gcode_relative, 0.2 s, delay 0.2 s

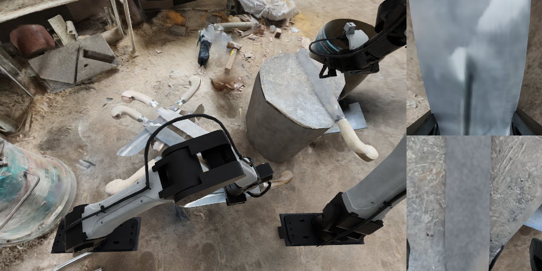R 446 -419 397, 37 -2 -93, 7 -100 5, 96. L 141 -87 68, 2 5 -100, -99 -14 -2, 60. Camera -23 45 820, 49 -4 -87, -3 -100 3

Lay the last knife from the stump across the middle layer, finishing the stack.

T1 G91 G1 X0.0 Y0.0 Z0.0 A0.0 B0.0 C0.0 S97.5
T2 G91 G1 X0.2 Y-1.9 Z1.5 A-0.2 B-0.1 C0.3 S19.2
